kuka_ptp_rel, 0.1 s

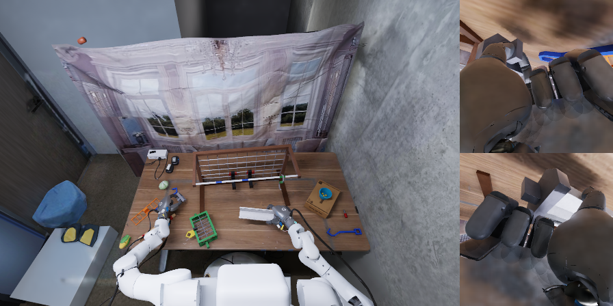R joints -82 -51 -9 -138 -40 -27 23, 432 -157 122, 12 25 -96, -99 14 -8, 61, tips -58 -134 232, -57 -213 233, -17 -147 130, 6 -146 128, 25 -145 122. L joints 30 68 69 -79 -25 -7 35, 592 399 42, 41 -42 -81, 73 69 1, 10, tips -73 156 215, -75 173 216, -37 148 124, -17 150 124, 3 154 118. Camera -89 39 1346, 63 2 -77, 0 -100 -3

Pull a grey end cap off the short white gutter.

R: GRIP(18.9)
L: PTP_REL {A1 0.05, A2 -0.63, A3 0.12, A4 1.01, A5 0.18, A6 -0.46, A7 -0.01}
L: GRIP(0.0)
